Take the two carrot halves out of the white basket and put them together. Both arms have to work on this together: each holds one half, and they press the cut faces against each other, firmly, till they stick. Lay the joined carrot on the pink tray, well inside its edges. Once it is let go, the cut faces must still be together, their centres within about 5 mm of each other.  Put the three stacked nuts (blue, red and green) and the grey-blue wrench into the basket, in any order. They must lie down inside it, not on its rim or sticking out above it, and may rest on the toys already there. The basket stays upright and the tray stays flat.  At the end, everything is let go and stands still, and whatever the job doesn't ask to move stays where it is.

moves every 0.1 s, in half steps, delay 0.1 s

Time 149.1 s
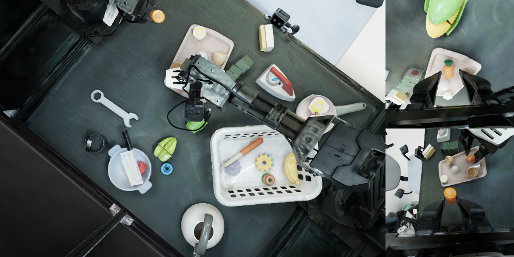C585 R476657336566575492448537423026 L503683298501599513400501503040

L507522496497500497467
L505520496497500497470
L505518496497500497470
L505518494497500497470
L505518496
L505518496
L505518496
L505518496
L503516495
L505518496
L505518496
L503516497
L501512498497500497514
L499508498497500497511
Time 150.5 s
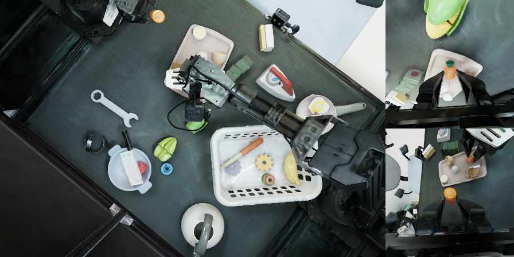C585 R476657336566575492448537423026 L503683298502599512400501503032

L499508498499500496509
L494498500
L494500500
L494500502
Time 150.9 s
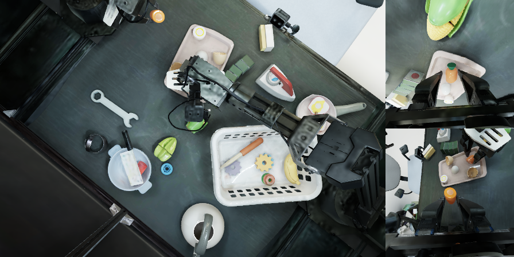C585 R476657336566575492448537423026 L504685297504599511400504503041

L494502502
L494502502
L494498502
L496500499
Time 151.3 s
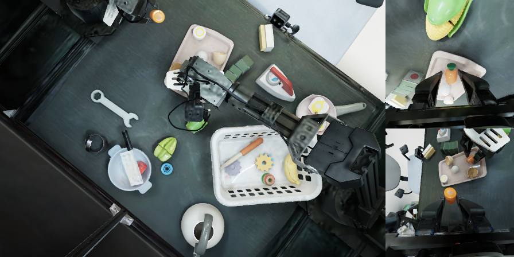C585 R476657336566575492448537423026 L504686298504599511400504503041

L496498499
L496498499
L496496499
L496498501
L496496499
L496500499
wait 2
